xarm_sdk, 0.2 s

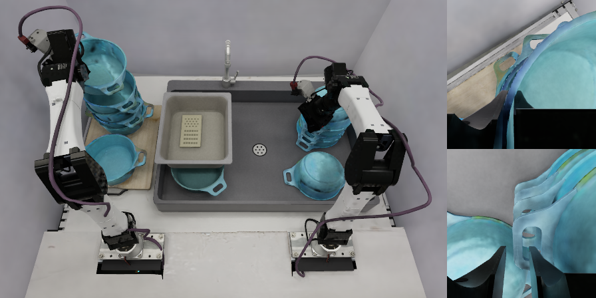R 368 -300 152, 25 26 -93, 73 -68 0, 22. L 430 473 319, 57 60 -56, 79 -58 19, 8. Camera -190 30 975, 50 -2 -87, -1 -100 2
right.set_servo_cartesian([368.3, -300.1, 151.9, 179.8, -21.1, 47.2])
right.set_gripper_position(199)
left.set_servo_cartesian([430.3, 473.3, 318.8, 161.3, -54.1, 69.0])
left.set_gripper_position(78)

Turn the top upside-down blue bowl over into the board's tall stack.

right.set_gripper_position(193)
left.set_servo_cartesian([429.5, 472.3, 315.7, 162.4, -53.5, 67.9])
left.set_gripper_position(0)
